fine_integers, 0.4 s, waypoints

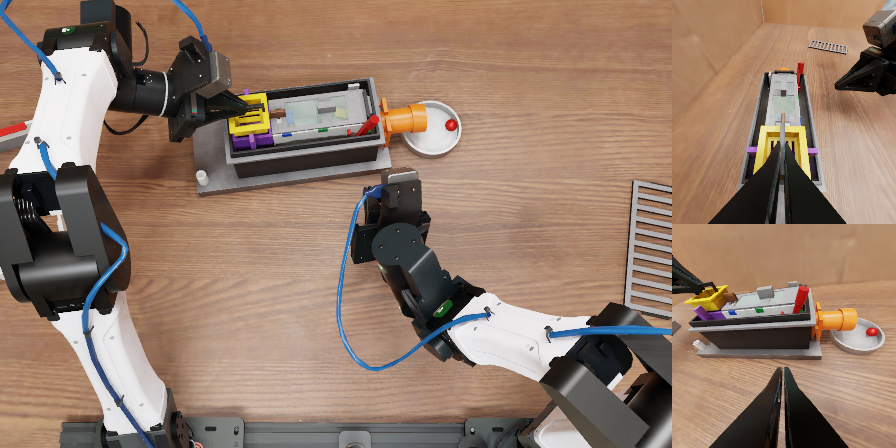R 331 -19 98, 86 30 -42, 25 -95 -17, 3. L 438 162 152, 12 -84 -53, -99 -15 1, 4. Camera 28 35 895, 31 -1 -95, 0 -100 1
33094,-1887,9846,-24307,-1754,-14988,334,43824,16216,15191,17438,-14985,9610,434

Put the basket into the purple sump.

33107,-1864,9856,-24288,-1743,-14992,376,43706,16066,14894,17337,-15053,9613,0
